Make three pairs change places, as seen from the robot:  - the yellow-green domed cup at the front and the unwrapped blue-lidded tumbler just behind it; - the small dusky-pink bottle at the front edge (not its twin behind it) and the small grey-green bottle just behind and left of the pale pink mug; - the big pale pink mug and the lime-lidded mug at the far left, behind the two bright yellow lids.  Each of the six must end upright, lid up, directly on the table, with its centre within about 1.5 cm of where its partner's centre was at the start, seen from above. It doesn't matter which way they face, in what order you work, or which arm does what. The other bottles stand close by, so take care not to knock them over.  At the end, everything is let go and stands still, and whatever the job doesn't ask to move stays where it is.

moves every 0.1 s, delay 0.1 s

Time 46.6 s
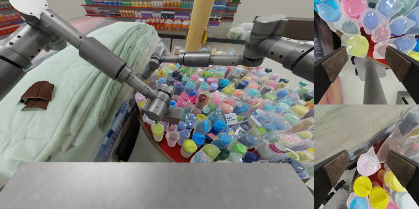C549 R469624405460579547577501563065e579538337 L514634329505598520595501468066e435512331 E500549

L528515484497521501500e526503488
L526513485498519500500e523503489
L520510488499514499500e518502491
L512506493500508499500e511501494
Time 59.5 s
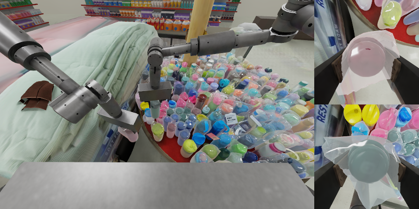C549 R498618351498598517599500512050e589519337 L469619315506598516594500465050e393495331 E500549

hold
R503500498500498500500e504499500
R509499492500491500500e513496501
R519499485501484500500e524491501
R528500477501479500500e533488500
R535500470500475500500e539486498
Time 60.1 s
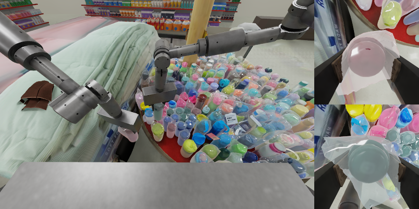C549 R506618344494598517594500535050e597517337 L469619315506598516594500465050e393495331 E500549

R538500464500474500500e542486496
R538500462500476500500e540487494
R535500463499479500500e535488493
R529500469499483500500e528491493
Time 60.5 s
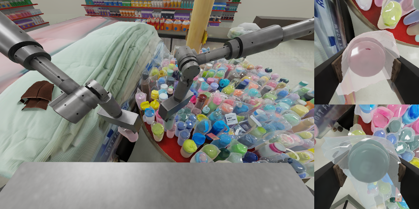C549 R522618327488598513574500568050e612512335 L469619315506598516594500465050e393495331 E500549

R517500481500490500500e517495495
R506500493500497500500e506498498
hold
hold
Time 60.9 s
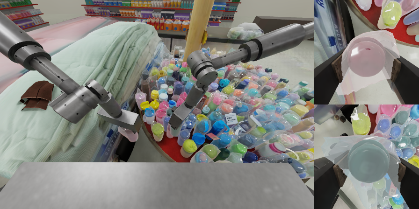C549 R527619322487599511567500574050e617510333 L469619315506598516594500465050e394495331 E500549

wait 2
L503501504500499500500e504500500
L512503517500496501500e513501502
L523506531500493502500e524504503
L532508542500491502500e532506504
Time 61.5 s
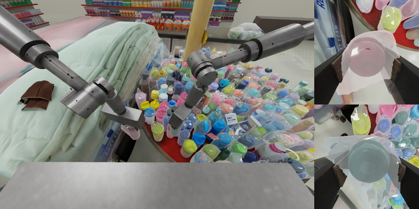C549 R527619322487599511567500574050e617510333 L474621322504599517596501472050e399496331 E500549

L537509547500489501500e537507503
L540509548500489500500e540508501
L540507547500490500500e539509499
L536504541501491499500e534509498
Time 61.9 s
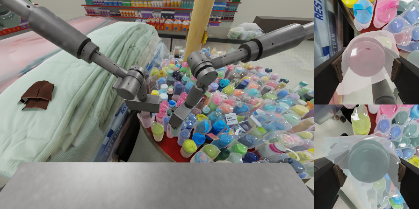C549 R527619322487599511567500574050e618510333 L491624343500599517599502488050e413499332 E500549

L529502530501493498500e526507498
L517501517500497499500e516504498
L506501506e507502499
hold
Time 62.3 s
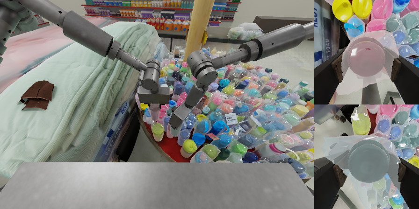C549 R527619322487599511567500574050e618510333 L499624352501598518600500494050e422501331 E500549

hold
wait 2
R500509501e499505502
R500526501e495514505
R501530499e494516506
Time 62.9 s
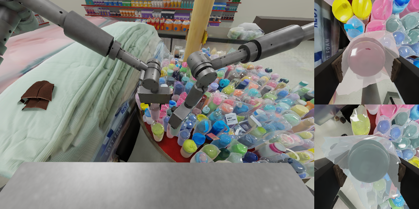C549 R527623323487598512568500574050e617511334 L499624352501598518600500494050e422501331 E500549

R501515498e497508503
R500503499
hold
hold
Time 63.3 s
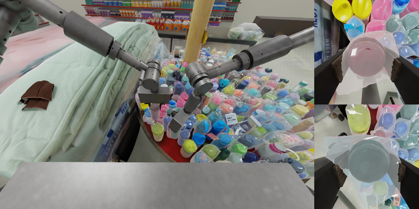C549 R527628322488599511568500574050e616515335 L499624352501598518600500494050e422501331 E500549

hold
R500506501 L501506500
R500511501 L501512501
R500513500 L500514500
R500514500 L500514500
R500513500 L500514500
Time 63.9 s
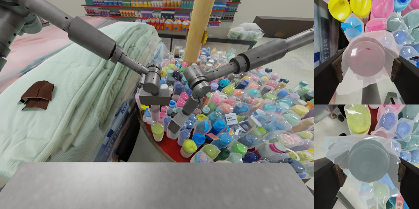C549 R527632322487599511567500574050e615517336 L500629352501598518600500493050e424503332 E500549

R500513500 L500515500
R500513501 L500515500
R500513501 L500514499
R501513500 L500514499
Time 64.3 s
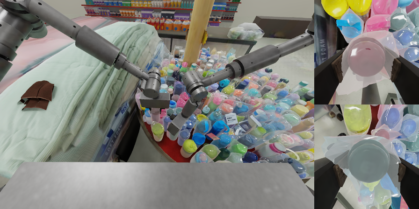C549 R527637323487599511567500574050e613521337 L500635352501598518600500493050e426507332 E500549

R501513499 L500514500
R500513499 L500514500
R500514500 L500514500
R500514500 L500515499
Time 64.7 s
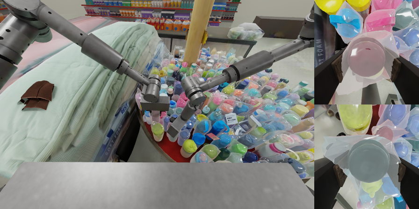C549 R527643323487598511567500574050e612524338 L500641352501598518600500493050e428510333 E500549

R500513499 L499515499
R500513499 L499514500
R500513499 L500514500
R500513499 L500514499
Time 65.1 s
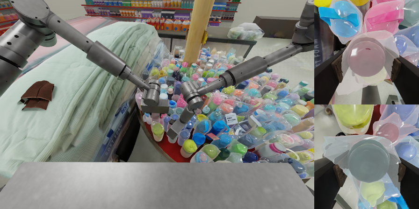C549 R527649323487599511568500574050e611528338 L500647352501598518600500493050e430513333 E500549

R500513500 L499514499
R500513500 L500514500
R500514499 L500515500
R501514499 L500515499
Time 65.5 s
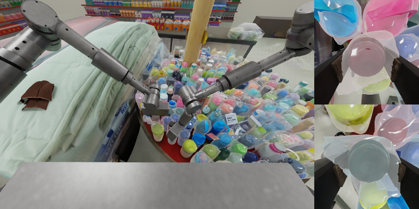C549 R526654323487599511568500574050e610531339 L500653352501598518600500493050e432517334 E500549

R501513500 L499514500
R500513500 L499514500
R500513499 L500514499
R500513499 L500514499
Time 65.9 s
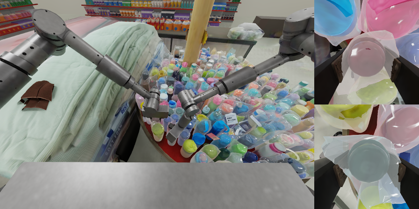C549 R527660323487599511568500574050e608535339 L500659352501598518600500493050e434521334 E500549

R500513499 L500514500
R500508499500500501514 L499508500500499500514
R500502500500500501510 L499502499500499500510
R501501500
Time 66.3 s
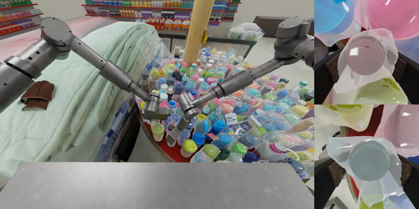C549 R526663323486598511567501574061e608538339 L500663352501598518600500495061e435523334 E500549

hold
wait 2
R500495500 L500496500
R500490500 L500490500
R500481500 L500481500
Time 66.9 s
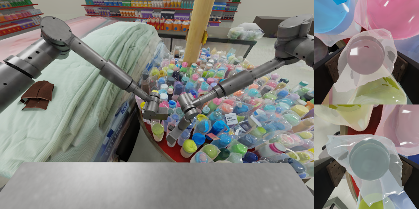C549 R527662323486598511568501574060e609536339 L500661352500598518600500495061e434521334 E500549

R500473501 L500473501
R500462501 L501462501
R500454501 L501453501
R499451501 L501450502501500500518
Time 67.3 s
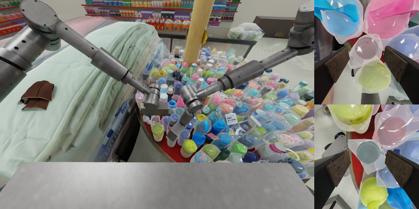C549 R527646322487598511568501574060e612527338 L500646352500598518600501495060e430513333 E500549

R500451502 L500451501501500500518
R500472502 L501472501
R500493501 L501493501
hold
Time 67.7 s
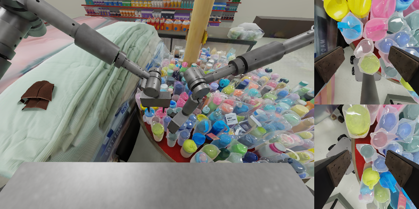C549 R526633324486598512568501573060e615518336 L500632353501598519600500495078e426505332 E500549

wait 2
B500499494
B500499489
B500499484
B500499482
B500499481
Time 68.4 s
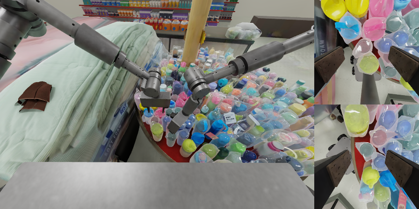C548 R527633324486598512568501573060e615518336 L501633354501598519600500494078e426505333 E500549

B500499480
B500499480
B500499480
B500499480
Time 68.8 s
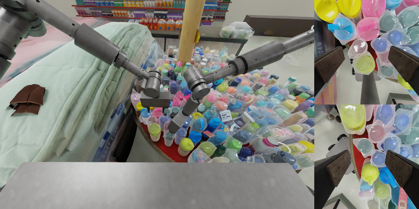C548 R527633324486598512568501573060e615518336 L501633354501598519600500494078e426505333 E500549

B500499480
B500499480
B500499480
B500499480
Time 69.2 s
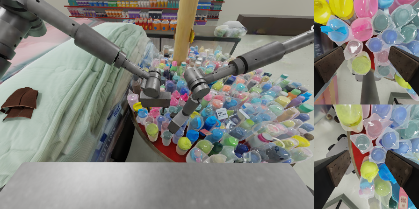C548 R527633324486598512568501573060e615518336 L501633354501598519600500494078e426505333 E500549

B500499480
B500499480
B500499480
B500499480
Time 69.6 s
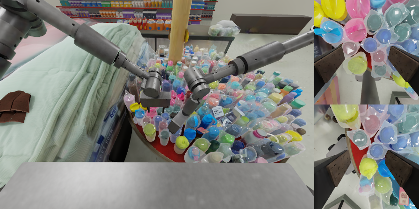C549 R525632323486598512568501573060e614517335 L499631353501598519600500494078e425504332 E500549

B500499480
B500499480
B500499480
B500499480
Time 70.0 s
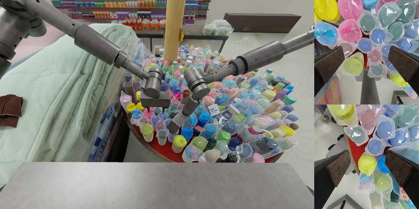C549 R525632323486598512568501573060e614517335 L499631353501598519600500494078e425504332 E500549

B500499480
B500499480
B500499485
B500499491
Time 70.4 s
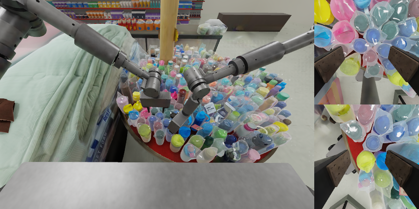C549 R525632323486598512568501573060e614517336 L499631353501598519600500494078e424504332 E500549

hold
hold
hold
hold
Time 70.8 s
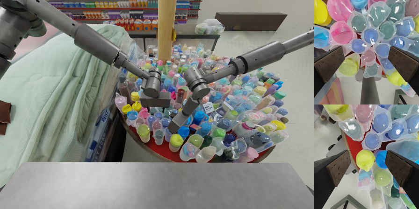C549 R524632324486598512567501574060e613517337 L498631353501598519600500495078e424504331 E500549

R500501501e499500500
R502500502500497499500e500501500
R505500503500494497500e502501500
R507500504500492497500e504501499
R508499505500489497500e506500499
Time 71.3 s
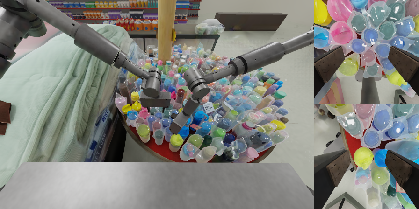C549 R527632324488599510560499580060e614517336 L498631353501598519600500495078e424504331 E500549

R510499506500487496500e507500499
R511499507500486496500e507501499
R511499507499485496500e508500498
R512498507498485496500e509500498
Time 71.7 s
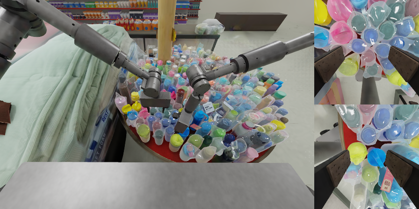C549 R531632326493599507540496592060e617517336 L498631353501598519600500495078e424504331 E500549

R513498507498484496500e509501498
R513498506499484496500e509501498
R512498505498485497500e508500498
R511498504498486497500e508500498
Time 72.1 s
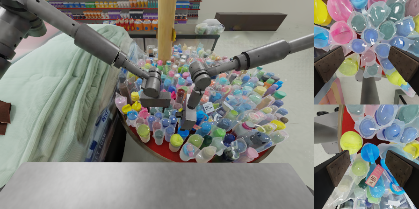C549 R537631329497600503515497599060e621517335 L498631353501598519600500495078e424504331 E500549

R510498504498487498500e507501498
R508498503498488499500e507500498
R507499503498491499500e505500499
R505499502498494499500e502500499
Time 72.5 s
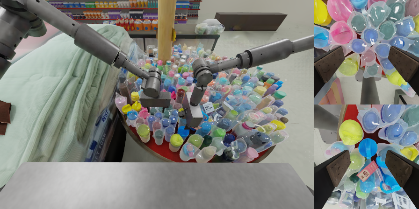C549 R541630330499600500496500600060e623517334 L498631353501598519600500495078e424504331 E500549

R503499502499497499500e501500500
Re500501500
hold
hold
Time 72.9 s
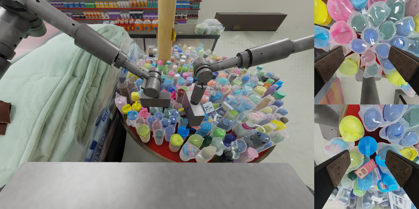C549 R542630331500600499494501600060e624519335 L498631353501598519600500495078e424504331 E500549

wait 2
R501514501e498507502
R503538501e495520505
R504541500e494523506
R502521498e497512503
R500504499
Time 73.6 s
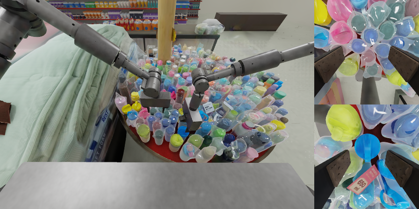C549 R543642331500600499494501600060e623524336 L498631353501598519600500495078e424504331 E500549

hold
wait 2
R499504500500500500494
R497507500500500500494
R498511500500500500488
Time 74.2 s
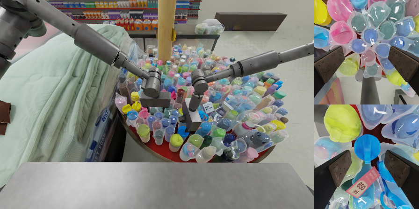C549 R542643331500600499494501600056e622525336 L498631353501598519600500495078e424504331 E500549

R500513500500500500488
R501514500500500500488
R500514499500500500490
R500514499
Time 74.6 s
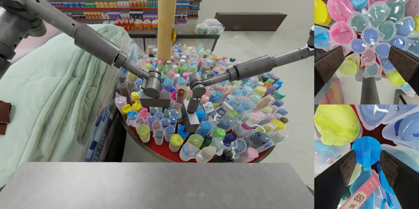C549 R542649331500600499494501600037e621528337 L498631353501598519600500495078e424504331 E500549

R500512500
R500506500500500500494
R500502500500500500494
R500501500500500500488
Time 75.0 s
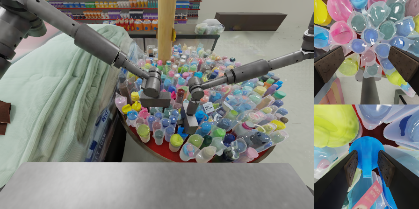C549 R542652331500600499494501600032e620530337 L498631353501598519600500495078e424504331 E500549

R500500500500500500488
R500500500500500500488
R500500500500500500488
R500500500500500500491
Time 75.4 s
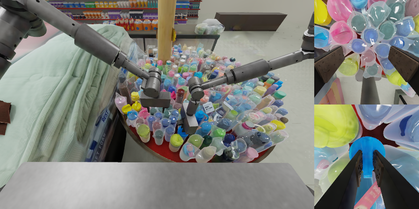C549 R542652331500600499494501600013e620530337 L498631353501598519600500495078e424504331 E500549

R500501500500500500493
R500500500500500500495
R500500500500500500495
R500488500500500500504
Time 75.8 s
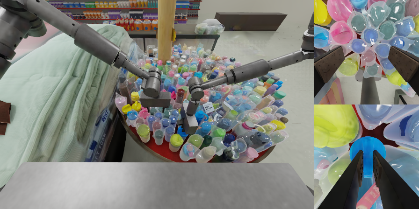C549 R542652331500600499494501600013e620529337 L498631353501598519600500495078e424504331 E500549

R500475500
R500460501
R499448501
R499445501
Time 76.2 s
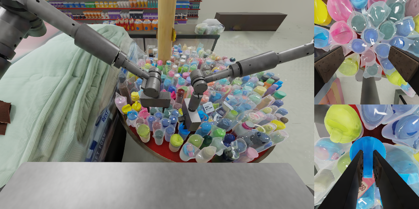C549 R542637331500600499494501600013e623521335 L498631353501598519600500495078e424504331 E500549

R500445501
R500445501
R499445501
R499445501
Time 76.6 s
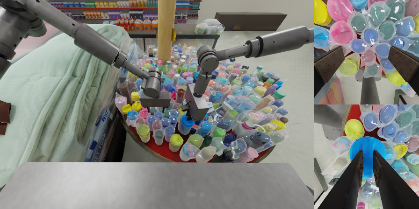C549 R542613331500600499494501600013e627509331 L498631353501598519600500495078e424504331 E500549

R500445502
R500469501
R499492501
hold
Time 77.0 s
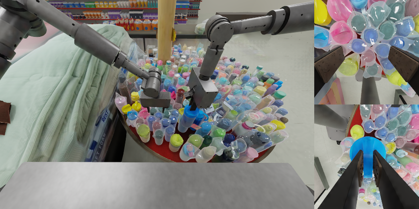C549 R542598332500600500494500600013e630502327 L498631353501598519600500495078e424504331 E500549

hold
hold
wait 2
R498498508e499502501
R494493528501499500500e495506504
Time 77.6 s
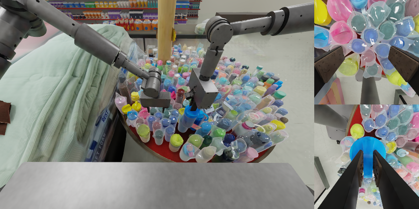C549 R542599333500600499494501600013e629503328 L498631353501598519600500495078e424504331 E500549

R491487549e491510507
R492483560e489513509
R496484558e488515509
R499488548499502500500e490513508
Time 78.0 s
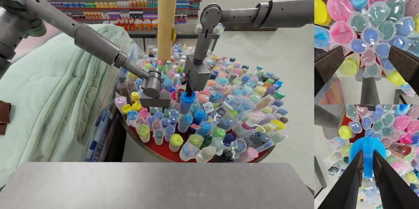C549 R539592357500600501493499600013e625507331 L498631353501598519600500495078e424504331 E500549

R501493528e493509505
R500498510e498504502
hold
hold
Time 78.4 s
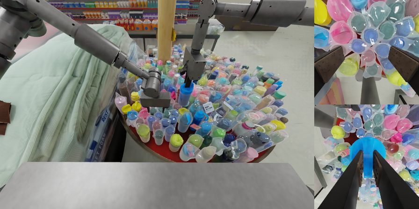C549 R540590364500600499495501600013e623510332 L498631353501598519600500495078e425504331 E500549

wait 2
L512500492e509501498
L539500471499498499500e534505489
L564503443498496499500e558509478
L571507424498496500500e569513469
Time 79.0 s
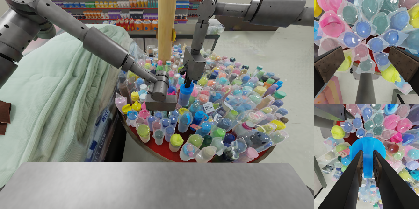C549 R540590364500600499495501600013e623510332 L513632341501599517600499500078e436506327 E500549

L559511421498497501500e562515466
L535510444498499501500e540512475
L513505477e515505490
L502501497
